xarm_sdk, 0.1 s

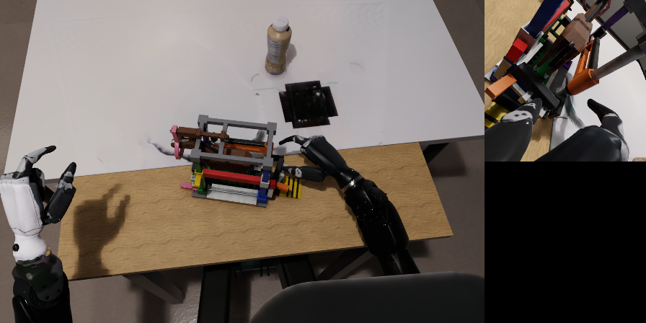R 507 -63 103, 27 85 -46, 77 10 63, 52, tips -1 82 174, -2 149 179, -14 100 120, -32 100 120, -50 102 118. L 419 344 322, 80 -60 1, 36 50 79, 34, tips -1 97 165, -5 146 175, 7 102 116, 26 106 115, 44 111 111. Camera 117 64 872, 44 -3 -90, -8 -100 0
right.set_servo_cartesian([506.9, -63.0, 103.1, 126.0, -38.9, 137.9])
right.set_gripper_position(443)
right.move_thumb(-0.7, 81.7, 173.7)
right.move_index(-1.8, 149.0, 179.3)
right.move_middle(-14.3, 100.1, 119.8)
right.move_ring(-32.0, 99.9, 119.6)
right.move_little(-50.3, 102.4, 118.4)
left.set_servo_cartesian([419.5, 343.8, 321.9, 89.1, 38.1, 52.7])
left.set_gripper_position(301)
left.move_thumb(-1.4, 96.6, 165.3)
left.move_index(-4.9, 146.4, 174.5)
left.move_middle(7.3, 102.1, 116.0)
left.move_ring(26.2, 106.3, 114.8)
left.move_little(44.2, 110.9, 111.4)

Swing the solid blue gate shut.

right.set_servo_cartesian([513.3, -58.3, 106.1, 125.7, -38.4, 139.9])
right.set_gripper_position(424)
right.move_thumb(-0.7, 81.4, 173.7)
right.move_index(-1.8, 149.2, 179.3)
right.move_ring(-32.0, 100.0, 119.4)
left.set_servo_cartesian([419.5, 343.7, 322.0, 89.1, 38.0, 52.7])
left.set_gripper_position(339)
left.move_thumb(-1.4, 97.4, 165.0)
left.move_index(-4.8, 145.7, 174.4)
